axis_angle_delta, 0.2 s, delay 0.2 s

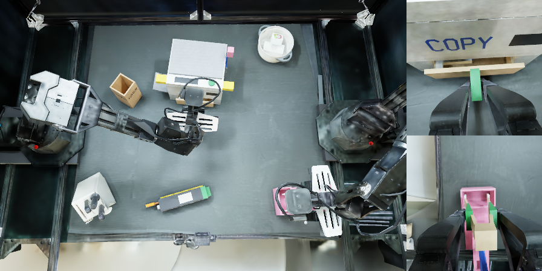R -218 -245 170, -2 34 -94, 100 7 0, 34. L 81 21 33, 73 -7 -68, -11 -99 -1, 12. Camera -236 -4 906, 25 0 -97, -1 -100 0

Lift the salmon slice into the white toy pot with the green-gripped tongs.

right position: 0.0 0.0 0.0; gripper: 3.1
left position: 1.0 0.1 0.2; rotation: -0.98 0.17 -0.02 0.5; gripper: 0.0
